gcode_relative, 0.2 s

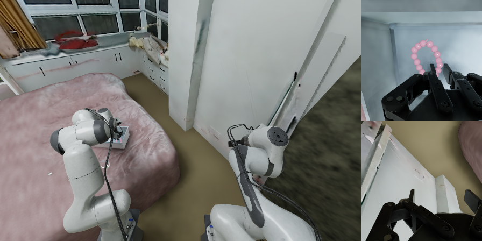R 349 -353 406, 48 -1 -88, -3 100 -3, 88. L 587 539 36, 0 1 -100, 0 100 1, 21. Camera -126 -31 1080, 69 2 -73, 6 -100 3

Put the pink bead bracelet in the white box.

T2 G91 G1 X-0.1 Y-0.1 Z-0.6 A0.0 B0.4 C0.1 S31.0
